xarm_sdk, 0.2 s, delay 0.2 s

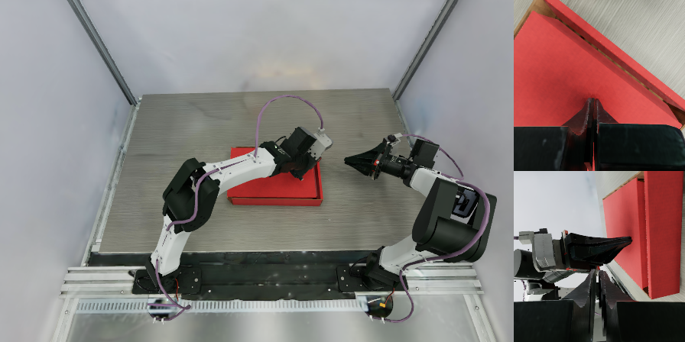R 328 -264 150, 57 79 -21, -14 -16 -98, 1. L 336 -127 79, 38 -54 -75, -82 -57 0, 0. Camera -112 24 853, 50 1 -87, -1 -100 -2
right.set_servo_cartesian([328.0, -264.2, 150.4, -102.3, 1.1, -36.1])
right.set_gripper_position(13)
left.set_servo_cartesian([336.3, -126.8, 79.2, -179.7, -41.7, -55.2])
left.set_gripper_position(0)

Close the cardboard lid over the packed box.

right.set_servo_cartesian([328.1, -264.3, 150.7, -102.3, 1.0, -36.1])
right.set_gripper_position(6)
left.set_servo_cartesian([335.7, -129.5, 72.6, -180.4, -40.6, -55.0])
